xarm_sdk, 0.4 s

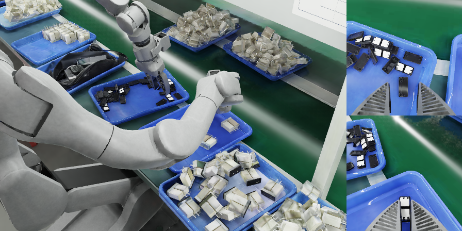R 668 -50 30, 34 56 -76, 85 -52 0, 16. L 591 117 73, 31 3 -95, 14 -99 1, 49. Camera -121 -813 910, 49 59 -64, 77 -64 -1
right.set_servo_cartesian([668.2, -50.2, 30.5, 179.8, -40.9, 58.9])
right.set_gripper_position(113)
left.set_servo_cartesian([590.6, 117.0, 73.2, 179.4, -17.9, 8.1])
left.set_gripper_position(345)

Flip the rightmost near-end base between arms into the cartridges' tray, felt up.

right.set_servo_cartesian([668.0, -50.2, 28.8, 179.7, -40.8, 59.0])
right.set_gripper_position(77)
left.set_servo_cartesian([591.1, 118.1, 64.4, 179.5, -17.9, 8.1])
left.set_gripper_position(347)
